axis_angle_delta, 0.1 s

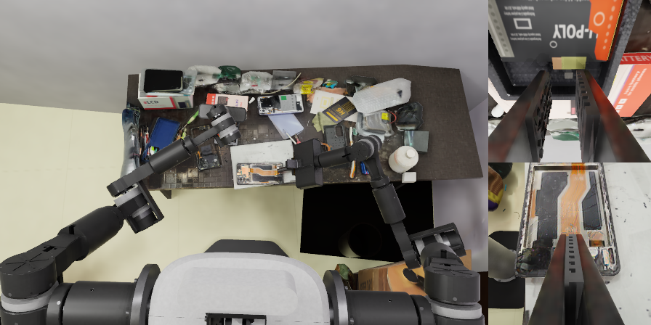R 413 -118 42, -2 71 -71, 100 4 0, 0. L 611 77 44, 40 -3 -92, 8 100 0, 15. Camera 60 -14 1280, 29 2 -96, 3 -100 -1

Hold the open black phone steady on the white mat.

right position: -0.1 0.0 -0.2; rotation: 0.56 -0.79 0.26 0.3
left position: 0.1 0.0 -0.2; rotation: -0.63 -0.41 0.66 0.1; gripper: 1.6
